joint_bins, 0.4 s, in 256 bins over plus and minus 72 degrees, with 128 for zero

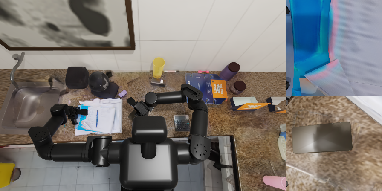R joints -81 -16 99 -107 -159 41 -77, 263 47 121, -1 1 -100, 70 -72 -2, 107. L joints -1 92 -40 -89 1 -2 -48, 288 575 12, 1 0 -100, -100 -1 -1, 100. Camera -26 14 1255, 38 2 -92, 1 -100 -1

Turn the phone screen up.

123 135 132 133 126 128 132 254 128 129 128 126 128 129 128 239
